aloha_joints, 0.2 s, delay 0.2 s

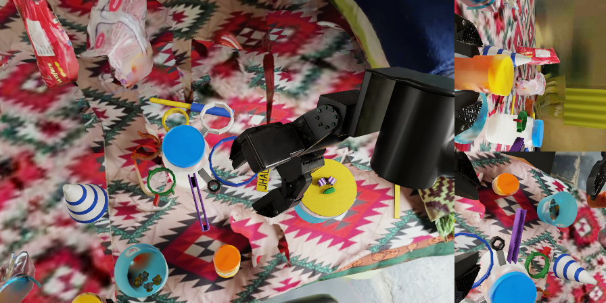R joints -57 -59 68 -132 -23 44 52, 338 -66 180, -5 54 -84, 97 21 8, 68. L joints 22 64 -65 -106 4 -48 70, 206 228 119, 98 -11 -14, -11 -99 0, 40. Camera 158 6 865, 34 -8 -94, -23 -97 0
[0.382, 1.108, -1.138, -1.855, 0.064, -0.840, 1.214, 0.48, -0.992, -1.036, 1.188, -2.298, -0.395, 0.772, 0.902, 0.82]

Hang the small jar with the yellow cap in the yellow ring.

[0.393, 1.173, -1.133, -1.976, 0.065, -0.778, 1.211, 0.00, -1.053, -0.980, 1.245, -2.319, -0.318, 0.807, 0.968, 0.83]
